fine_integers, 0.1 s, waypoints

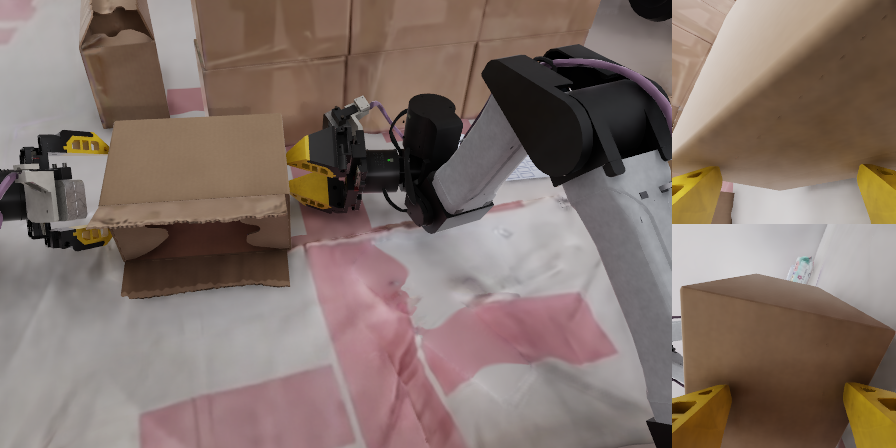R 408 33 69, -8 100 1, 38 4 -93, 67. L 363 258 74, 49 -83 -28, -61 -9 -79, 81. Camera -150 0 495, 74 -3 -68, -1 -100 3
40841,3255,6903,-15247,-3628,-2433,6712,36332,25806,7440,13303,-20941,18572,8089

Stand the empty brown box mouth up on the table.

37693,4930,9519,-14448,-5471,-3280,6666,34082,23809,10658,10615,-21491,20425,7996
